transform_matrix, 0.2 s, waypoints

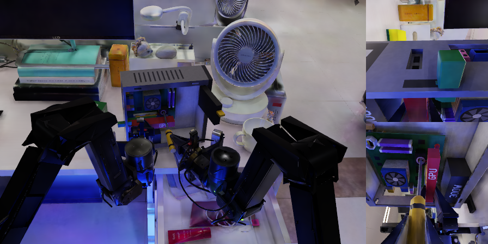R 383 10 116, 72 69 -1, 1 -3 -100, 18. L 454 100 96, 99 16 1, -1 0 100, 18. Camera -246 -40 699, 77 4 -64, 9 -99 5
right matrix: 0.691 0.015 0.723 0.383 -0.722 -0.029 0.691 0.010 0.031 -0.999 -0.009 0.116; gripper: 0.018
left matrix: -0.160 -0.011 0.987 0.454 0.987 -0.002 0.160 0.100 0.000 1.000 0.011 0.096; gripper: 0.018

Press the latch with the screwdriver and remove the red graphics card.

right gripper: 0.000
left matrix: -0.173 -0.012 0.985 0.447 0.985 -0.001 0.173 0.098 -0.001 1.000 0.012 0.096; gripper: 0.000
